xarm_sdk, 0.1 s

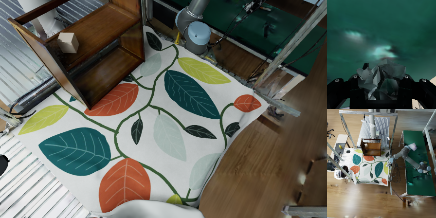R -551 90 53, 13 -40 -91, 95 30 0, 44. Camera 774 312 756, -41 -26 -87, -61 79 5
arm.set_servo_cartesian([-550.8, 90.0, 52.9, 179.7, 25.2, 107.2])
arm.set_gripper_position(422)

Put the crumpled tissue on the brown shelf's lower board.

arm.set_servo_cartesian([-551.4, 90.7, 55.6, 179.9, 25.0, 107.2])
arm.set_gripper_position(39)
